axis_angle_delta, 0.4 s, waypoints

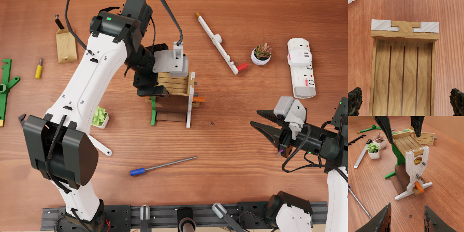R 214 -173 237, 50 76 -40, 84 -55 1, 29. L 341 40 186, -8 -48 -87, -99 12 2, 78. Camera 27 19 880, 30 0 -95, -3 -100 -1

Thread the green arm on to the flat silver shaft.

right position: 0.0 0.0 0.0; rotation: -0.61 0.19 -0.77 0.3
left position: 1.1 5.8 3.8; rotation: -0.26 -0.11 0.96 6.9; gripper: 7.8
